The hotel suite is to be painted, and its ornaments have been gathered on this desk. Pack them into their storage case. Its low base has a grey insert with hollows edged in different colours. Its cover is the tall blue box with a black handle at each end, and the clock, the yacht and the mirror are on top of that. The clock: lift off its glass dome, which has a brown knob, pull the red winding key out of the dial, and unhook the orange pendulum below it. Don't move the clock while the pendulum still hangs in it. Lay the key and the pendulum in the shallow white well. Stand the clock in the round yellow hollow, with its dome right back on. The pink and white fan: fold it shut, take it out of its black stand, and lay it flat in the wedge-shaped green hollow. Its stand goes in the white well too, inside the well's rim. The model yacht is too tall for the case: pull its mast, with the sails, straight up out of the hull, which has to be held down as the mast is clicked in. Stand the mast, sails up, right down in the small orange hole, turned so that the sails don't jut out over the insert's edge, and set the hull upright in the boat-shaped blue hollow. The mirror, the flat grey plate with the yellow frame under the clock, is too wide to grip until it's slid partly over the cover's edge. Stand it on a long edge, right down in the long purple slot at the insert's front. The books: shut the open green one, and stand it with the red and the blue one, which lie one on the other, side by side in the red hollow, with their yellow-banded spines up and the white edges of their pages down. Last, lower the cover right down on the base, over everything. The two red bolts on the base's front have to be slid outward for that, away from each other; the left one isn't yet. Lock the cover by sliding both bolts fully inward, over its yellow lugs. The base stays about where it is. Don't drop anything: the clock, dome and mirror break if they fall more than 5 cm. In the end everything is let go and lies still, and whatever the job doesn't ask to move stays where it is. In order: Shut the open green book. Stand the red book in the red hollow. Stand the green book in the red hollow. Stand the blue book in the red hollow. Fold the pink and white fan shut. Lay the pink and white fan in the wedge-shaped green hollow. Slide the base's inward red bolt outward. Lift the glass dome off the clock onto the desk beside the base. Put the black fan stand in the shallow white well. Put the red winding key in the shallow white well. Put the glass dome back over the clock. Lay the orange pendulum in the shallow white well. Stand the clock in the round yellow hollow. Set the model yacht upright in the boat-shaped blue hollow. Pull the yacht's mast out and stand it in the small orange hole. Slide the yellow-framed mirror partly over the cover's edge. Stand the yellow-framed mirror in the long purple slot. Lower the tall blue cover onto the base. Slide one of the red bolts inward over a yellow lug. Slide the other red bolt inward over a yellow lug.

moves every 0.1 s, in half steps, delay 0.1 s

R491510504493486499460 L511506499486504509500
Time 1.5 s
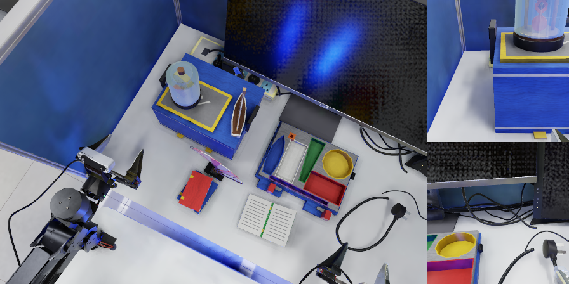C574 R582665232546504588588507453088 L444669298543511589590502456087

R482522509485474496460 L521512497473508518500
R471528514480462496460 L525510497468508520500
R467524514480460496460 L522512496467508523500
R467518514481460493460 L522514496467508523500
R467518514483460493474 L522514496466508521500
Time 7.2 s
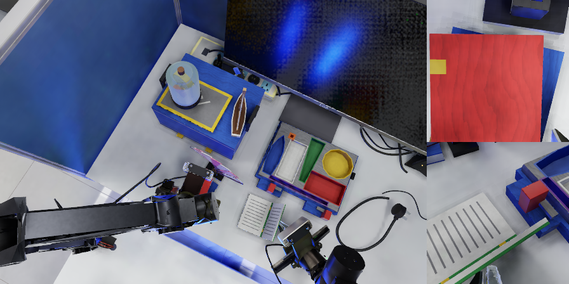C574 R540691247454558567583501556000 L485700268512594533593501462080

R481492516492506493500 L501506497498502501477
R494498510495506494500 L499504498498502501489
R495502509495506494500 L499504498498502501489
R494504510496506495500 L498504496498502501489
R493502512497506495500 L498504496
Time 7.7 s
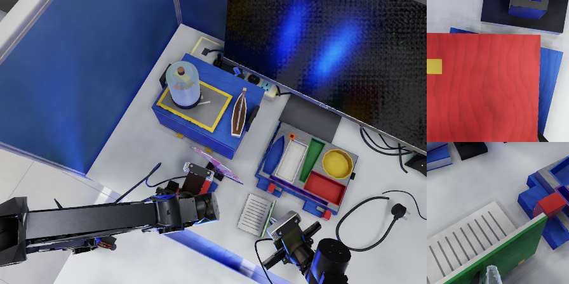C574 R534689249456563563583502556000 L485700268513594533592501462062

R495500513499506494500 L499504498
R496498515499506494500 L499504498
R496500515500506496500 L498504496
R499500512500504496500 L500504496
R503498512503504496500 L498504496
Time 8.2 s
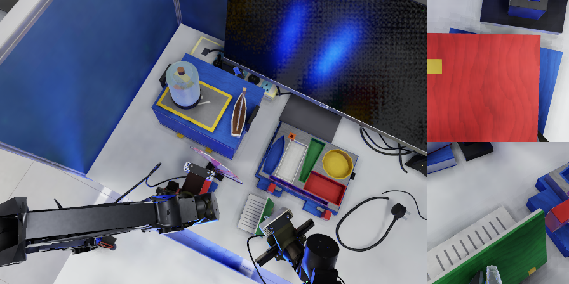C574 R531690250457566562583502556000 L485700268513594533592501461062

R507496510503504496500 L498504496
R508498507503506496500 L499504498
R508498507503504496500 L498504496
R508498507503504496500 L498504496
R505498506 L499504498
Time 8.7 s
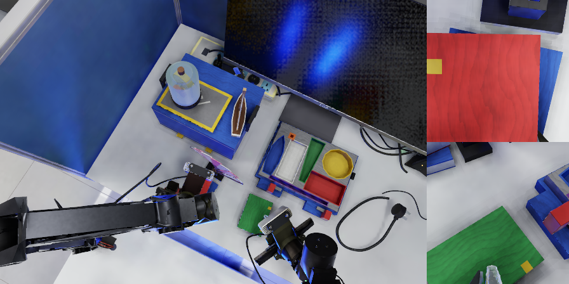C574 R531690251458566562583501555000 L485700268513594533592501461062

R504498505 L498504496
L498504496
L498504496
L498504496
R503480501490500494500 L498466496
R504460503481500489500 L498428496
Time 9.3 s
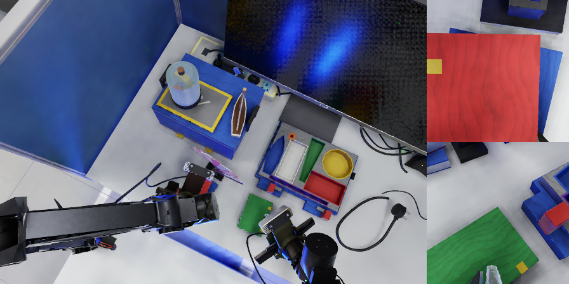C574 R532689252459567563584500554000 L485700268512594532592501461062

R520450495477490484540 L509430496510508506490
R535456481474480484540 L519460493519516513490
R527476478481480487535 L509486496519514515490
R516484479484470490515 L513484500522514514490
R521484483484462490500 L522476500528520516490
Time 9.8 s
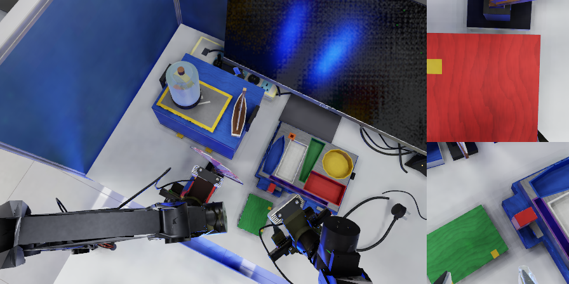C574 R538677253463578551579498561043 L488691265509592537588510453062

R528472489482458491500 L530474497531524518490
R527470487478458491500 L526474499532524520490
R517476485472482498500 L524474499532524520490
R510482484470506503500 L526472499532524520490
R502492486471526505500 L526470499534524519490
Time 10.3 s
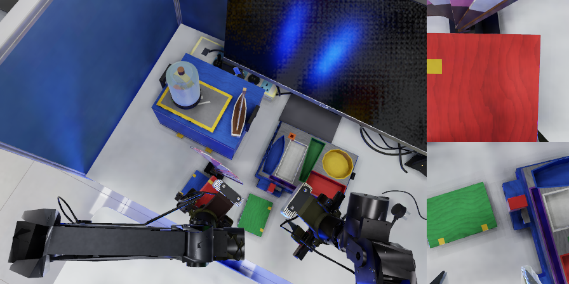C574 R545670254460586531565503576045 L495688262505585553573533440062

R499498489474536506500 L526470499534524519490
R497500493475540508500 L526468499535526521490
R497500495477540507500 L528468498535526521490
R497500495477542507500 L527468500534526519490
R497500493477542507500 L528470502534526519490
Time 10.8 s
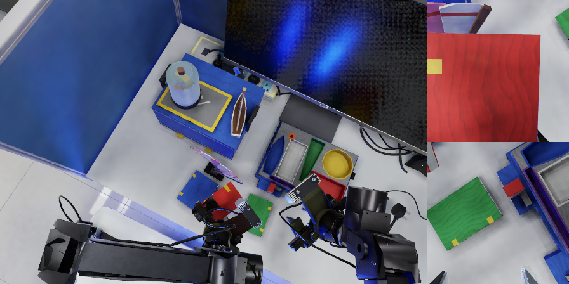C574 R546669254465590527583516554045 L503684259505573569552557436062

R495500494477542507500 L530470503534526519490
R496500495477542507500 L532470502534526519490
R497500495478542506500 L533470504534526519490
R497500495478542506500 L533472504536526518490
R497500493478540506500 L534474506536528518490
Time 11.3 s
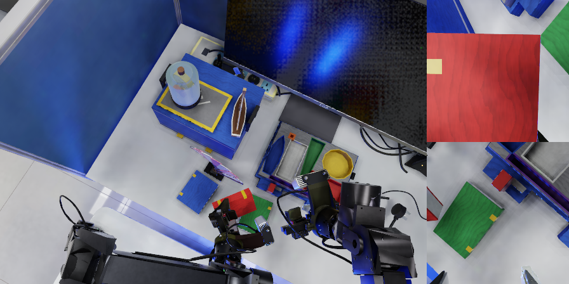C574 R545668255470592525594525522045 L510682258510558580527576441062

R497500493477540507500 L537474507536528518490
R497500493477542507500 L539474508535526517490
R497500495477542507500 L539476508535526517490
R498500492478542506500 L539478508535528517490
R498500492478542504500 L539478508536528518490
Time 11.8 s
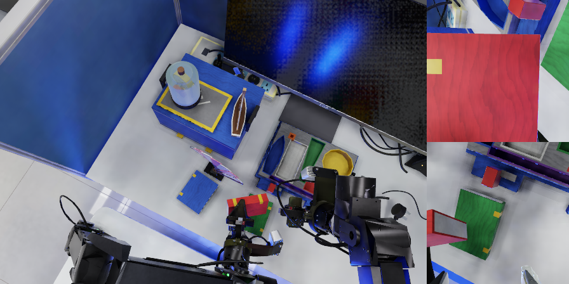C574 R545668256473594521594531487045 L518681258521543588501590456062

R497498493476542505500 L541476507535526517490
R497500493477542507500 L541470507536524514490
R498500492477542507500 L542466509535524512490
R498498492478540504500 L540466510533522513490
R498500492478538504500 L539466508529520510490
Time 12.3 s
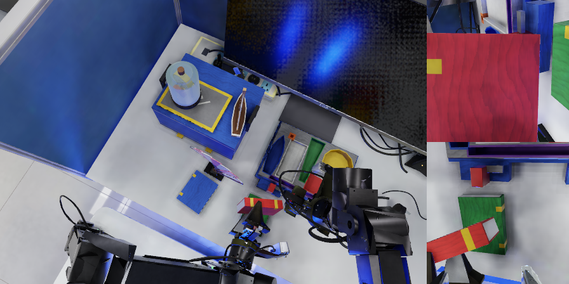C574 R545667257475595516583530453045 L526683259536529589476595479062

R497500490480534505500 L531466505526516508490
R497500490484528503500 L525470506520514506490
R497500490489516501500 L515478504512506503490
R497500490486520502500 L507484501
R498500492480530505500 L504486498
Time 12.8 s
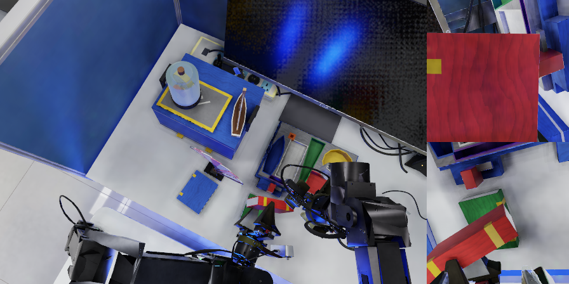C574 R545666257475596513569527433045 L532680260545519587465594497062

R498500492478538504500 L502486499499498494490
R497500490476542505500 L502486499498498492490
R497498490476542505500 L502486499498498492490
R497498490477542507500 L502488499499498494490
R496498491477542507500 L500490500499498494490
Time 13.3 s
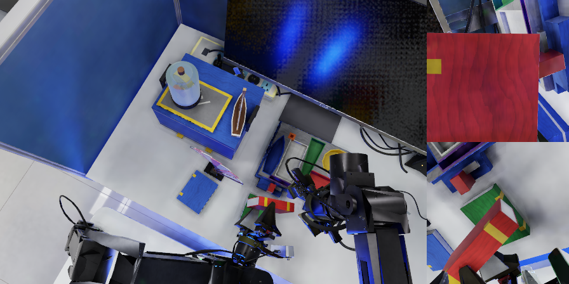C574 R545666258475597507546518413045 L532680260545519587465594497062

R496498491477542507500 L499492503
R496498491477542507500 L499494503
R495496489477542507500 L498496501
R495496489477542507500
R495498489477540507500
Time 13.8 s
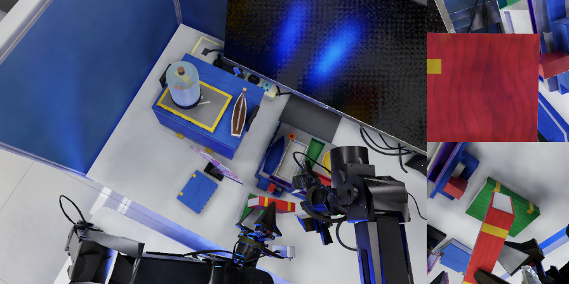C574 R544665259472596503515507401045 L532679260545518588468595497062

R496498491477540507500
R496496491475542508500
R497498488482528504500
R496500487488512503500
R498500486492502502500
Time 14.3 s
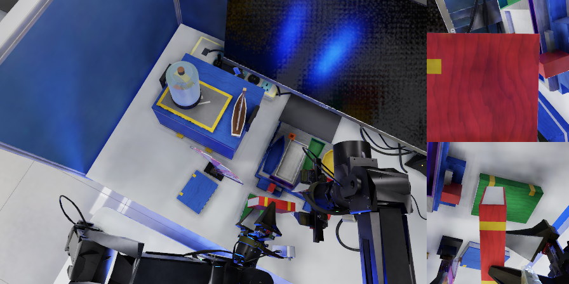C574 R544665260469595500488496401045 L532679260545518588468595497062

R498500486494500501500
R497500488494500501500
R497500488494500501500
R497500490
R497500495
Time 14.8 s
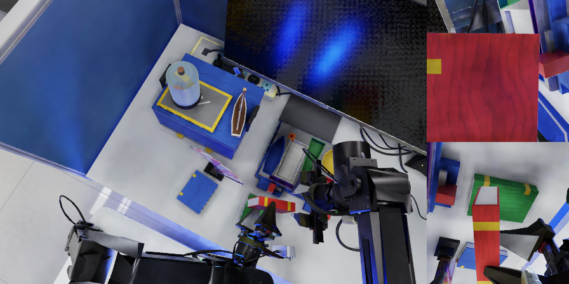C574 R544665259469595498487493401045 L532679260545518588468595497062

hold
hold
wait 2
R492522502
R483542502501500502500
R482546504
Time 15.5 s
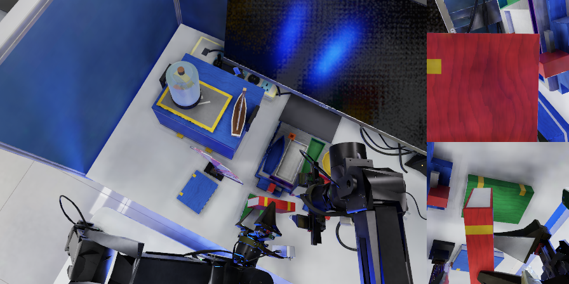C574 R543668258468595495487491401045 L532679260545518588468595497062

R486538509506502504500
R491526509506502504500
R492518506
R494510505
R495506504
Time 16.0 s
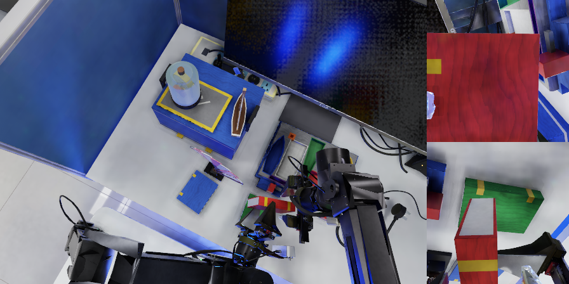C574 R540676258466594496487491401045 L532679260545518588468595497062

R497504504
R498504501
R500500500503500501466
R501498502503500501466
R501498502503500501479
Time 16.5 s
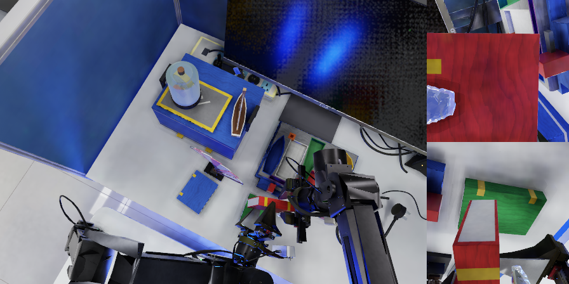C574 R539677258466594497487492401027 L532679260545518588468595497062

R500498500502500499489
R500498500502500499489
R500498500502500499489
hold
hold
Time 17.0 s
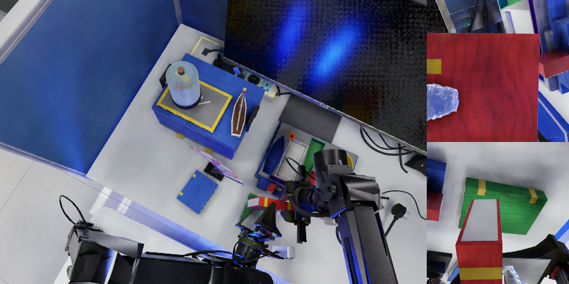C574 R539677258466594497487492401022 L532679259545518588468595497062

L502498499500500500526
L504496498500502500526
R520486506501502497490 L491492471499502498517
R537474509499506494490 L478488444
R550468511498510492490 L467490427
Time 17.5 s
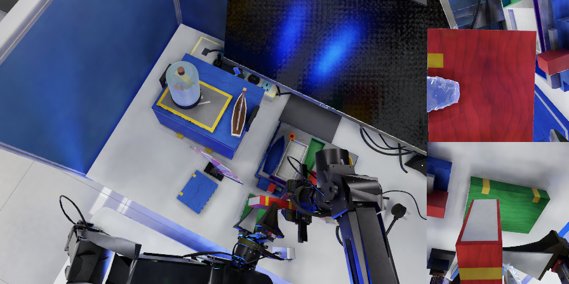C574 R541675260467595500485494401022 L531677257545517588469595497085

R532486502496506495490 L476498456
R540502505497508493490 L487504482492492497500
R558512514497514488490 L491508491485484492500
R574514520498516486490 L487512491485482492500
R575514522498518486490 L481522493486484494500
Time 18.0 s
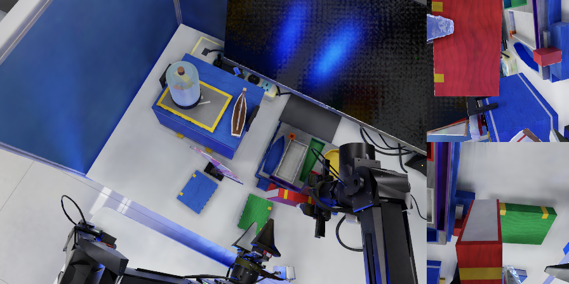C574 R553673262474597501476495403022 L528674249542521589476596489085

R575514522499518485490 L485518496485484492500
R572514521499518485490 L490518498482484491500
R573516523499518485490 L491520500480484492500
R574516524499518485490 L489520501480482492500
R573516523499516485490 L489518501483482493500
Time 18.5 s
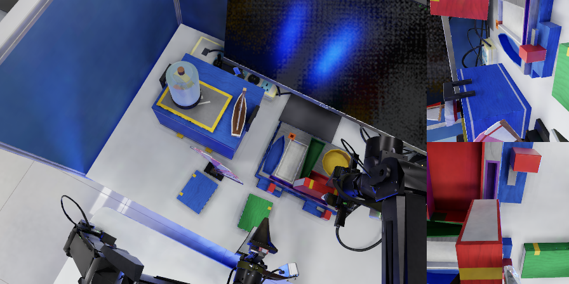C574 R570676267486599504462498408022 L528676248532529590489596474085

R558528523499512489490 L488518499480482492500
R539536521499506494490 L488518499480482492500
R527536518 L490514498482484495500
R516520510 L488516499481482493500
R509508505 L488518499477478489500
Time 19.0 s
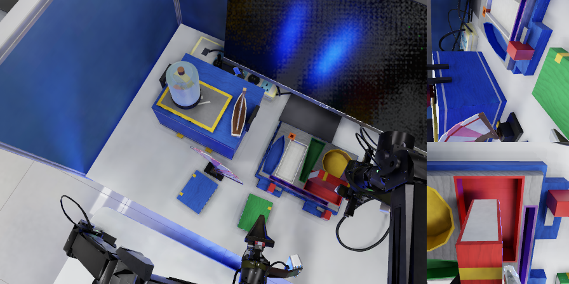C574 R580682272491600505455501411022 L527677248524539589505591459085

R504504500 L488520499474476488500
R504504500 L488520499472474487500
R504504500 L488518497472474487500
R504504500 L489518496474474488500
R504502500 L489520496474476488500
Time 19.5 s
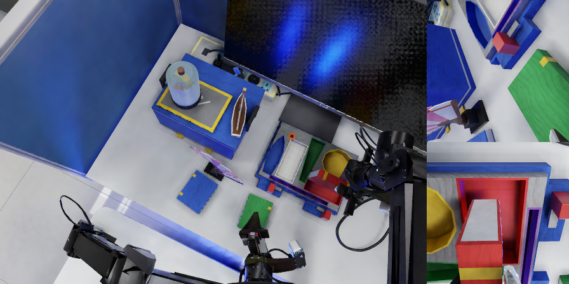C574 R580682272492600505455501411022 L527679248514554583529577444085

L488520497472476489500
L489518496472474487500
L490512494472474484500
L488512494473474486500
L488512494472476484500
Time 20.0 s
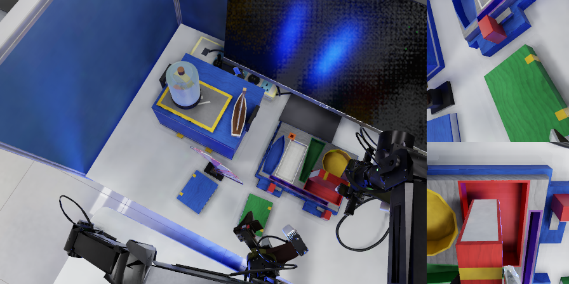C574 R581682272492600505455501411022 L527683248508569572552559438085

L491508495472474483500
L492510493472474483500
L492512493471476485500
L492512493471476485500
L492512493472476484500
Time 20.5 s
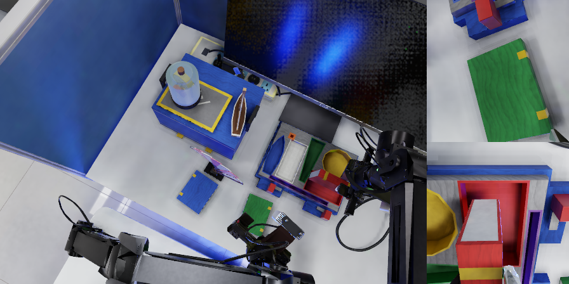C574 R581682272492600505455501411022 L526684248507582557573535441085

L493512490472476483500
L493512490470476483500
L496512491470476483500
L496512491472476483500
L495512489472476483500
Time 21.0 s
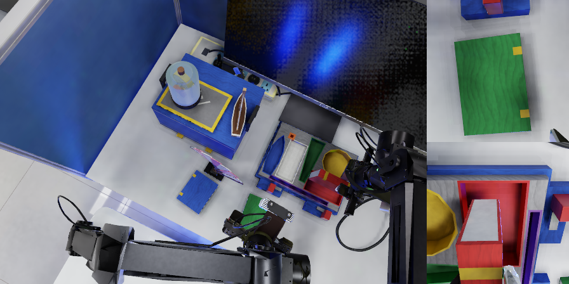C574 R581682272492600505455501411022 L526686247511591541588510453085

L495508489480484492500
L497504493490494498500
L494504492
L492504493
L490504494
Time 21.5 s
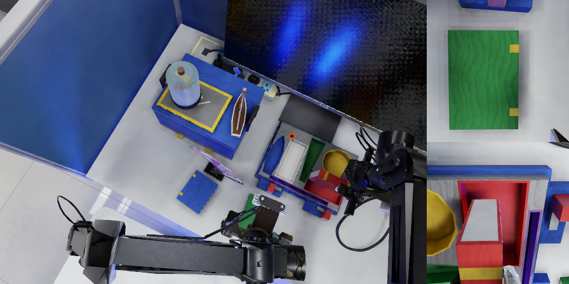C574 R581682272492600505455501411022 L526687247515593533592499461085

L490504494498502505500
L493504495
L494504496
hold
hold
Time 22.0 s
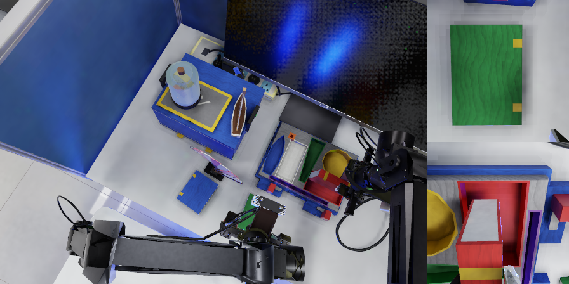C574 R581682272492600505455501411022 L525687246514594532592500461085

hold
R502510499 L503530505
R504520500498502501490 L506560513
R504518500 L509554514
R501516502 L511548514
R498514501 L514548515
R504514500 L511546514
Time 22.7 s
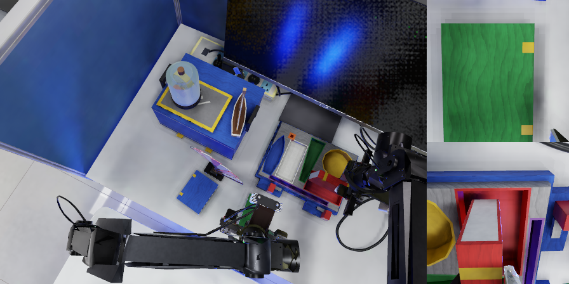C574 R581686272492600504455499411022 L525698249513594532592501461085

R506510499 L510534511
R510508497501500497490 L510520506
R509508496 L504516505
R504508498499500494490 L502512504
R498508501497500490490 L503510505
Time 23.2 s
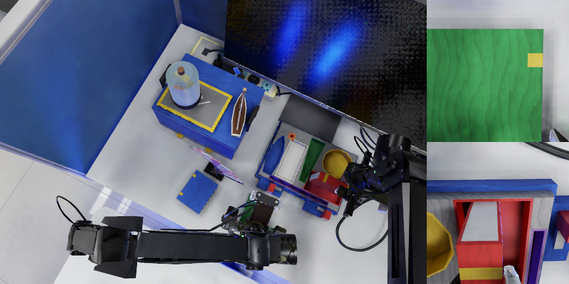C574 R582688271492600503454500411022 L526703250513594532592500461085

R501508502494502487490 L504506503500500500473
R502510504493502486490 L502506504500500500473
R504514509496502491490 L501506502500500500484
R507516514497502495490 L501504502500500500490
R508514516 L503474501497504499490
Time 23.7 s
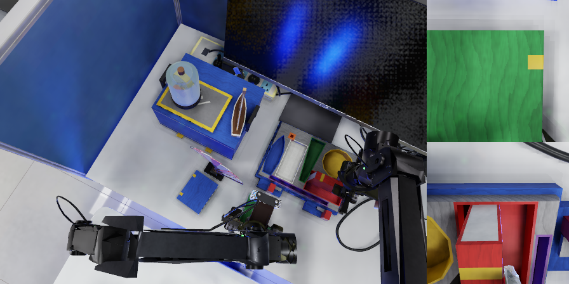C574 R582690273499600500455499411022 L526704251513594532592500461070

R506512513 L506444499492508497490
R504510509 L505428497491510495490
R503506505 L511436495487518491490
R502502504 L514456491480528490490
L518466487474534488490
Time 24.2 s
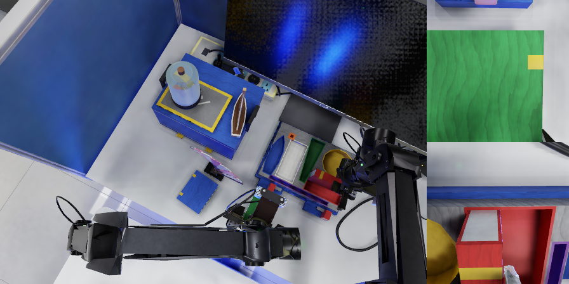C574 R583693274499600499455499411022 L528695250518596523588494453070

L523466487472534484490
L523466487472534484490
L523468482472536484490
L523468482474536484490
L525466483473534482490
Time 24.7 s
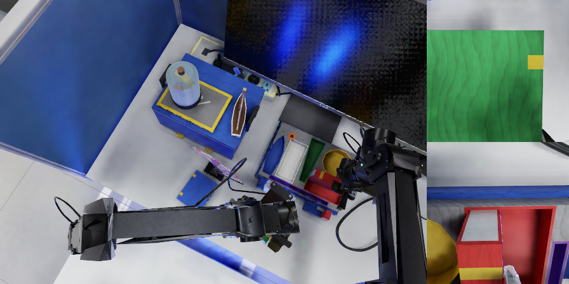C574 R583693274499600499455499411022 L531690247528596494573475437070

L527468482472534483490
L526474481472536483490
L521484479471536485490
L520486477471536485490
L518486478472534484490
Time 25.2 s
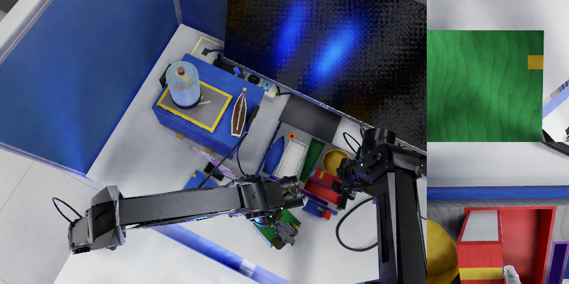C574 R583693274499600499455499411022 L537686245533588466552453429070

L516486479475530485490
L513486481479526488490
L513486481480524490490
L513484481477526489490
L511484481477524489490
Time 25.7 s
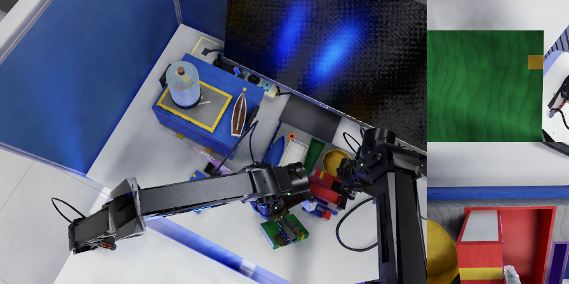C574 R583693274499600499455499411022 L541686242531579446534438429070

L505486487483516493490
L501486488491508495490
L501484488494504496490
L502486490494502496490
L502486490494502496490
